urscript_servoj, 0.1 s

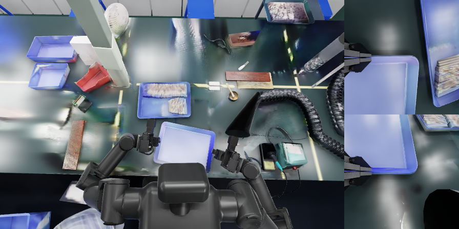R joints 34 -37 -11 -132 -97 51 -44, 261 -228 50, 41 28 -87, -18 -91 -38, 2. L joints -7 40 -26 -119 103 59 63, 328 124 50, 30 -25 -92, -20 -96 20, 3. Camera 64 26 1211, 35 1 -94, 2 -100 0
servoj([0.5998, -0.6408, -0.1873, -2.3019, -1.6875, 0.8816, -0.7751]) # right
rq_move(249) # right
servoj([-0.1180, 0.7005, -0.4558, -2.0808, 1.8034, 1.0293, 1.0913]) # left
rq_move(249) # left

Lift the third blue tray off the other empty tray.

servoj([0.6080, -0.6494, -0.2111, -2.3287, -1.7352, 0.8865, -0.8141]) # right
rq_move(255) # right
servoj([-0.1291, 0.7078, -0.4491, -2.1009, 1.8606, 1.0296, 1.1406]) # left
rq_move(255) # left
